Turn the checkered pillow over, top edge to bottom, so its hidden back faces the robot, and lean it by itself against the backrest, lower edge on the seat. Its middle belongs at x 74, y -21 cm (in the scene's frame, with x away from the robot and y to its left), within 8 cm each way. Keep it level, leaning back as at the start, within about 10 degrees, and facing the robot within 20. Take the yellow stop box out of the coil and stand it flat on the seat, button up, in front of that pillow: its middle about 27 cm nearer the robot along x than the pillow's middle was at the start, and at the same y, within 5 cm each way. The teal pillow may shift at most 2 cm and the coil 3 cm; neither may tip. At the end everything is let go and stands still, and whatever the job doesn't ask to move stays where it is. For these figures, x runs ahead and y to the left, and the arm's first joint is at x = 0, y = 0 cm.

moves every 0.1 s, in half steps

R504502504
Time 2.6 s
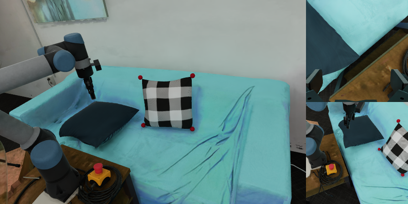C531 R403618476499600501536501407085

R515508513500498498500
R531520527502498496500
R546532542504496496500
R559546555503494494500
R568558566503492494500
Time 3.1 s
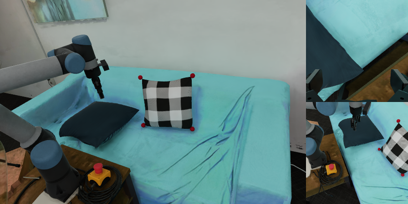C531 R413624485503600504538502408085

R573572576503492492500
R575586582503490490500
R576598586503490490500
R574608586505488488500
R568616586505488490500
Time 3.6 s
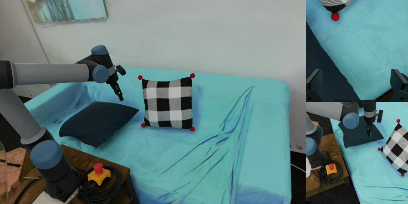C531 R431643505512599509545502411085

R559626583505488488500
R551632580505490488500
R542634573505490488500
R534634565505488490500
R523634556505488490500
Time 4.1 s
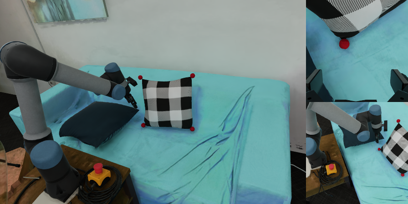C531 R442671523521597515553502415085

R512630549505490490500
R503622540505492490500
R499612530503492492500
R494600521503492492500
R489586515501492494500
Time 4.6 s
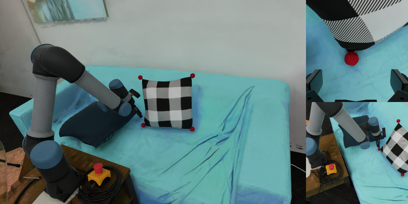C531 R444696532528594521559501419085

R487572509501494494500
R488556505
R492536499
R494518497
R496508496
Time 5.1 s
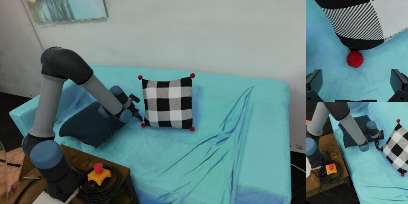C531 R443704533530593523560500420085

R496506496
R496506496
R496506496
R498504498
hold
hold
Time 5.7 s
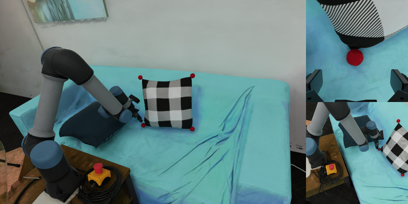C531 R443705533529593522560500420085

hold
R509522507
R526570524
R541618537
R537612533
R519562516
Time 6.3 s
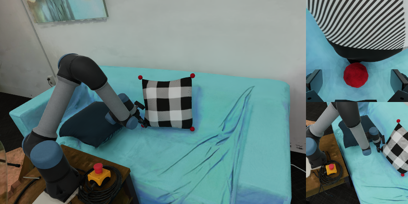C531 R448722538529593522560500420085

R506516505
R504498502
R504498502
R504498502
R502498502
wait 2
R502498500502500498460
R502498500502500498460
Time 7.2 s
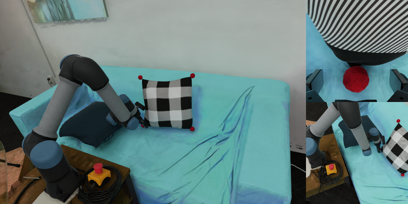C531 R449723538530593523560500420076

R500500500500500500460
R498502498498500500460
R500500500500500500460
R500498500502500500460
R500500500500500500471
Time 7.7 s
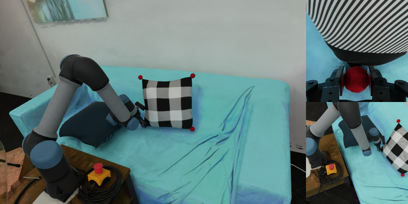C531 R449723538530593523560500420029

R498500500500500500471
R500500500500500500472
hold
hold
hold
hold
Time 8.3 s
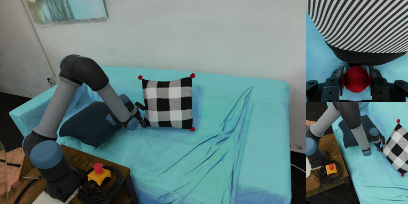C531 R449723538530593523560500420029

R505476463495502490490
R508452427490502479490
R513432398484502475490
R515430400482500479490
R515428400481498484490
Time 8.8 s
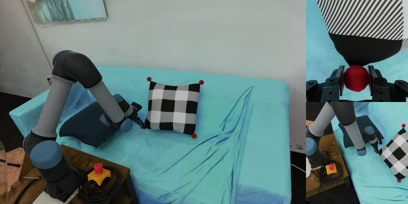C531 R450713521542590513559484421029

R515428400482496481490
R516426402482492481490
R518426402484492481490
R516426402484488483490
R515428400486486483490
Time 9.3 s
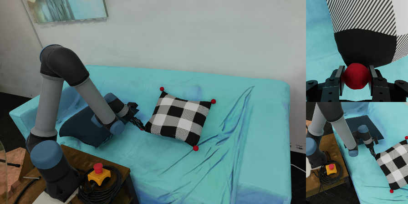C531 R453698498552585504561466428029

R515428400487482485490
R515428400487480485490
R514428402487476485490
R514430402486472483490
R512436413487466485490
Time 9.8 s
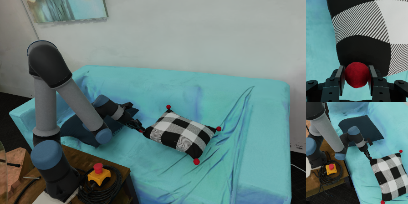C531 R456683475561579506568452445029

R511444423487464487490
R507458447489460493490
R505470463490460497490
R503484484494474499490
R501492494498490498490
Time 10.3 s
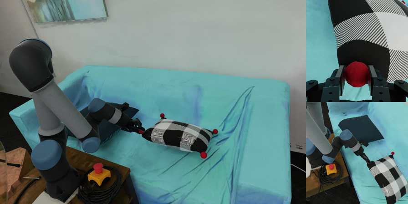C531 R457676465561578516578446469029

hold
hold
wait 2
R501470536496492498490
R502442572492482497490
R509418598490474497490
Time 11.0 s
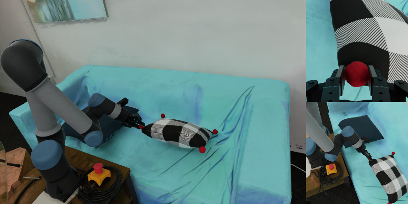C531 R457670473560578518579444475029

R514418595492474499490
R524416594492472505490
R530416594493472507490
R540416589491472513490
R544416587491472515490
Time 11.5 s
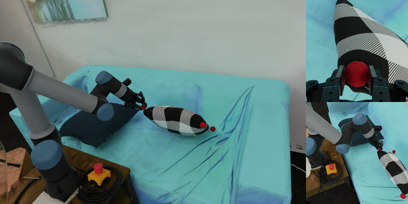C531 R463652494551583524586448497029

R553416582490474521490
R557418579490476523490
R565422573490480525490
R568424568490482527490
R576426562490484529490
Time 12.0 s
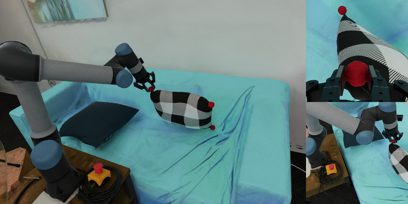C531 R477634510529592524593466515028

R581428557490486529490
R587434551490490529490
R590436546491492531490
R561462529494496521490
R527486512499498508490
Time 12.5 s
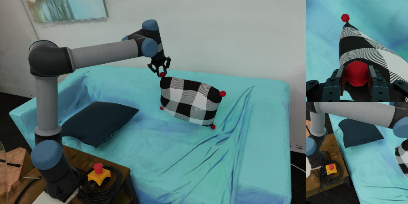C531 R494621520508598520596487523028

hold
hold
hold
hold
R498504522502500504490
R493516579509498511490
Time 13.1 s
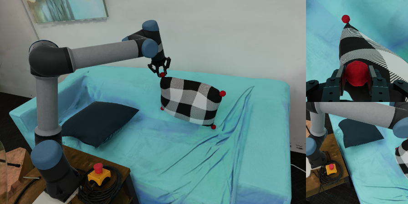C531 R494622522507598521597488523028

R478538657520496524490
R455560723527496536490
R428576759528496544490
R404584761524496546490
R392584736520496546490
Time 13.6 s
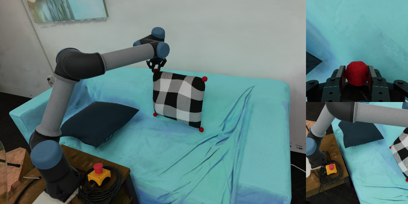C531 R480635573479590539596511526028

R398572688516498541490
R426550621508498527490
R463526553503500512490
R489510513
R496508502
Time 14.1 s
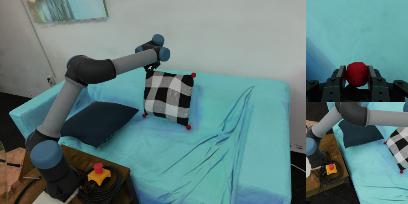C531 R469643593466583544593524527027

R496508502
R496508500
R498508500
R498506500
R498506500
R498506500
R498504500505492510490
R498502500512486519490
R500502500509488515490
R502500500505496506490
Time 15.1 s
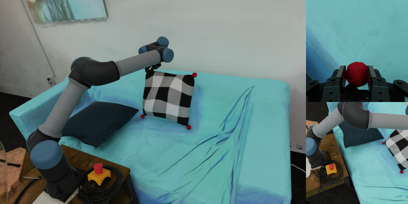C531 R468643593456578545589530534027

hold
hold
R502496500
R502496500
R502496500
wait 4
R500498500500500500514
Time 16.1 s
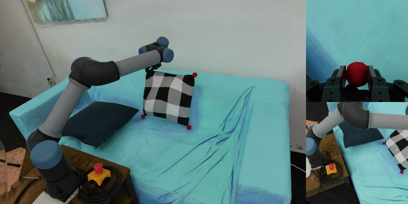C531 R469643593457578545589530534027

R500498500500500500514
R500498500500500500514
R500498500500500500507
hold
hold
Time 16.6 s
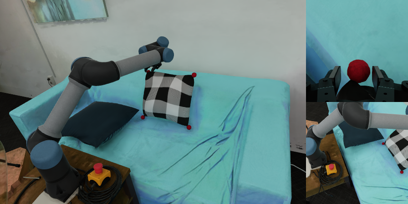C531 R469643593457578545589530534041

hold
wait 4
R515470487500500500511
R528440471500500500511
R539416460500500500540
R539416458500500500534
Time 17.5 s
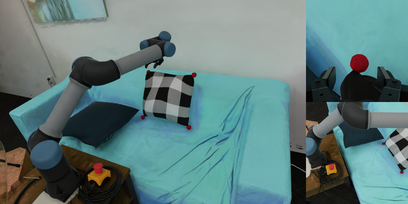C531 R473633588456578545589530534060

R526444474500500500532
R511476489500500500520
R500500500500500500508
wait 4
R501500494
R510496477496504498500
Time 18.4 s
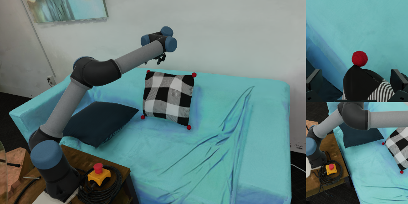C531 R476628585457578545589530534085

R524490450492510499500
R535484419486518499500
R543478390482524500500
R544474366478528500500
R544474340476532498500
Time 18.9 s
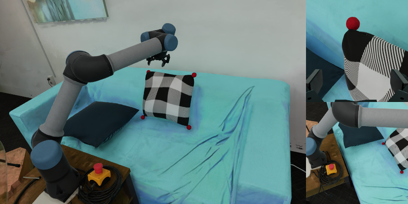C531 R484624563464584541593533515085

R536476318474536500500
R524478297470542499500
R509480282468546501500
R492488270466548501500
R471498264466550501500
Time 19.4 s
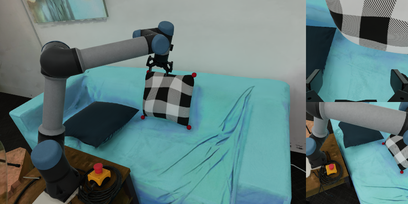C531 R487620515476592530591532475085

R451508259464552501500
R429518261464554501500
R410528269464554503500
R393538283464554501500
R378548298464552503500
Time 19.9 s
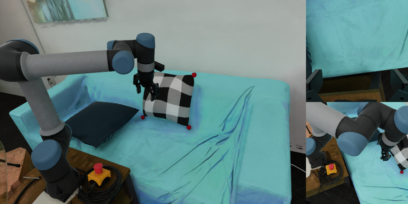C531 R468626463483598511571520432085

R367558315464552501500
R363566333466550503500
R363572353468548503500
R364574373470544503500
R370576393472540502500
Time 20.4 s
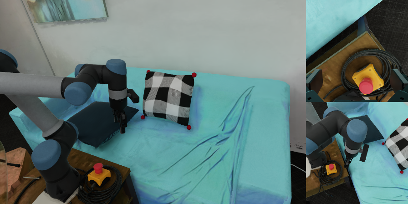C531 R437641428482598492540500408085

R380576412474536502500
R395570429478532502500
R411562444482528502500
R428552458484524501500
R445540471488518501500
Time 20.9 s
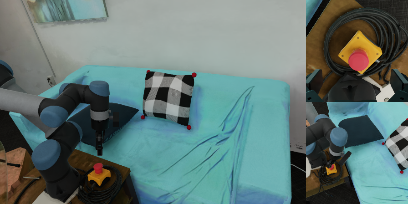C531 R416655414477596481518485403085

R466526483492510501500
R485512491
R498504498
hold
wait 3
R498514496
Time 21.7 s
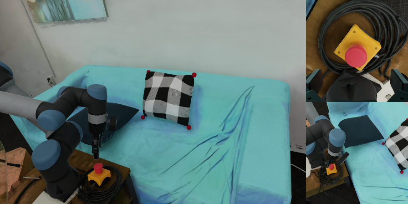C531 R413658412477595480515483403085

R495546490496498500500
R486584481490498499500
R476604478488496499500
R468598481488496499500
R473568488492496501500
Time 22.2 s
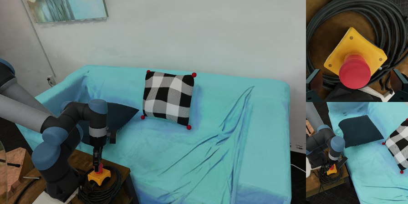C531 R409676408478594472517476404085

R486532495
R494510499
hold
hold
hold
R500500500500500500460
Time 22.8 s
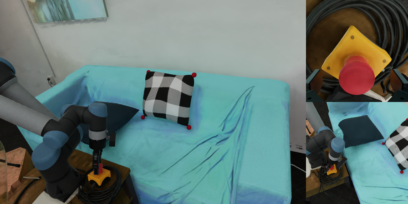C531 R408678408478593471518475405084

R500500500500500500460
R500500500500500500460
R500500500500500500460
R500500500500500500460
R500500500500500500460
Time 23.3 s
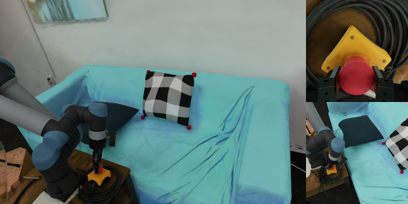C531 R408678408478593471518475405039

R500500500500500500461
R500500500500500500461
R500500500500500500461
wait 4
R502464504
R503430506
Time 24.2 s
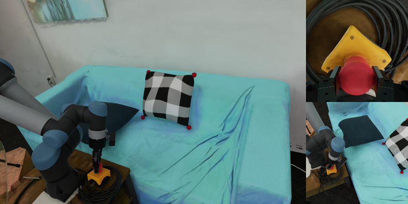C531 R408675408478593471518475405039

R511402515502498500490
R516404523502494500490
R534406547506484499490
R548408568508476499490
R560414585512468499490
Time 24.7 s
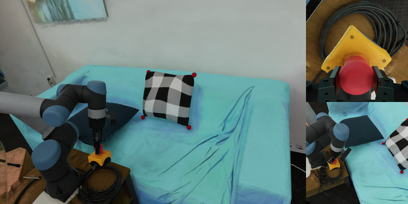C531 R414654418480594473529479407039

R560418589512466501490
R539450557508478501490
R518478525504492500490
hold
hold
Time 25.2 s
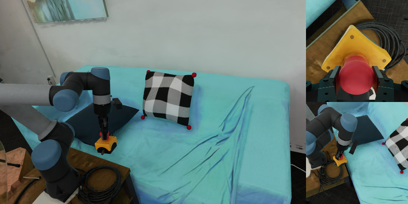C531 R421646427483595475540483410039

hold
R508500505502498500490
R528508518502494500490
R555520535504488500490
R583536557508482499490
R603554579510476499490
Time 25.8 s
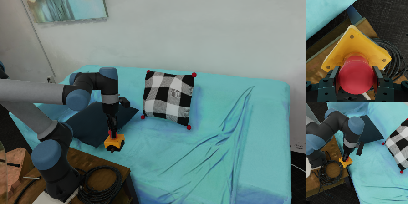C531 R431651434485596477547486413039

R613574599512470501490
R615596616512468501490
R606616631512466501490
R591634641512466501490
R573644642512466501490
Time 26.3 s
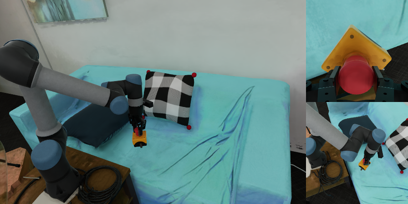C531 R454676462490598483568494427039

R552648634512468501490
R533642622510472501490
R515626603508476501490
R505600578506482501490
R500564550504488502490
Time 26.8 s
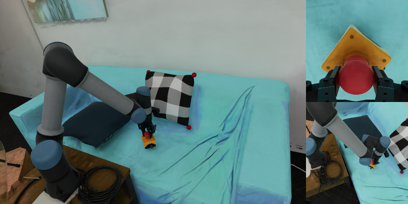C531 R460703484491599487580499440039

R502528522502494500490
R503506508
hold
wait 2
R500502500
R500504500
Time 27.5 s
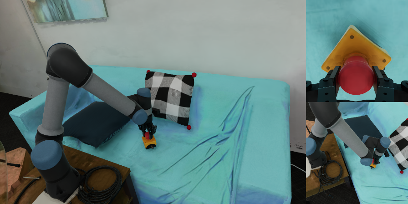C531 R460706487492599488582500442039

R500506500
R500506500
R498506500
R498506500
R500506500
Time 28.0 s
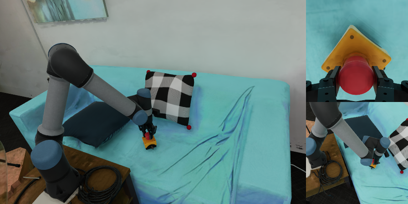C531 R460707487492599488582500442039

R500508498
R500508498
R498508500
R498508498
R498508498
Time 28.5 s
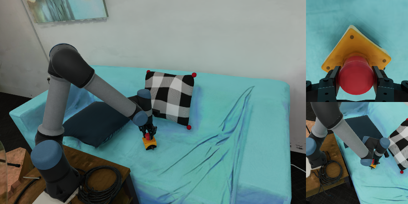C531 R460708487492599488582499442039

R500508498
R500500500
R500500500
hold
hold
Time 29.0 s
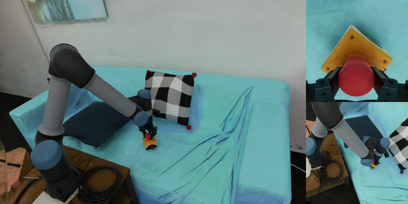C531 R460709487492599488582500442038

R500500500500500500515
R500500500500500500515
R500500500500500500515
R500500500500500500510
hold
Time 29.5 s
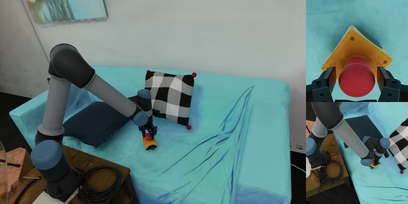C531 R460709487492599488582500442053

hold
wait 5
R495456490500500500510
R490414483500500500510
R488380475500500498532
R488380475500500498523
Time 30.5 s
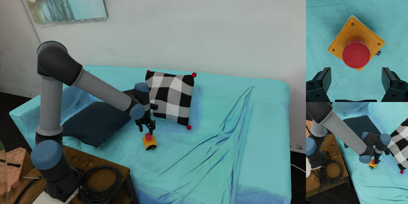C531 R459694484492599488582499442070

R486380473500500500521
R486380473500500500509
R492422483
R499464492
hold
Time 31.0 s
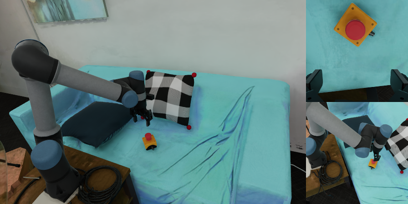C531 R456677481492599488582499442085

hold
hold
hold
hold
hold
